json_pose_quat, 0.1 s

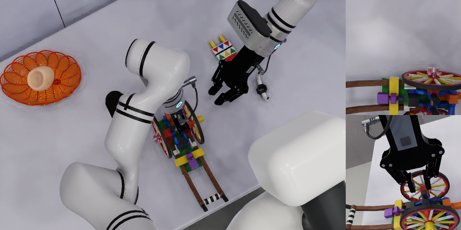R 322 -79 125, -10 70 -70, 96 -12 -26, 23. L 316 22 138, -2 -14 -99, 99 -11 0, 20. Camera 14 224 1205, 28 -17 -94, -53 -85 0
{"right": {"position": [0.322, -0.079, 0.125], "rotation": [0.332, -0.722, -0.575, -0.194], "gripper": 0.023}, "left": {"position": [0.316, 0.022, 0.138], "rotation": [0.045, 0.743, 0.665, -0.051], "gripper": 0.020}}

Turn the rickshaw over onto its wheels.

{"right": {"rotation": [0.332, -0.723, -0.575, -0.194]}, "left": {"position": [0.316, 0.017, 0.136], "rotation": [0.045, 0.746, 0.663, -0.049], "gripper": 0.019}}
